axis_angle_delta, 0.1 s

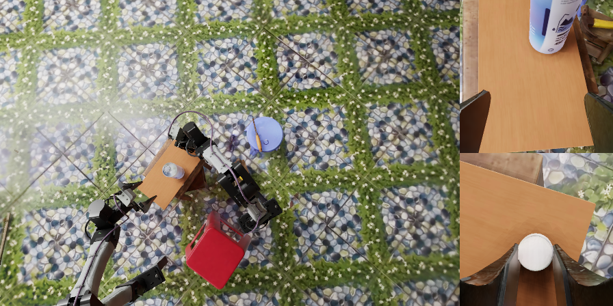R 477 -163 404, 54 52 -66, 69 -72 -1, 29. L 345 68 496, 30 -89 -34, -94 -33 4, 87. Camera 165 -240 1483, 15 -8 -99, -49 -87 0

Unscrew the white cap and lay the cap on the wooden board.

right position: 0.1 0.0 -0.7; rotation: 0.30 -0.91 -0.30 0.2; gripper: 0.0
left position: 0.3 -0.1 0.9; rotation: -0.25 -0.97 0.00 2.1
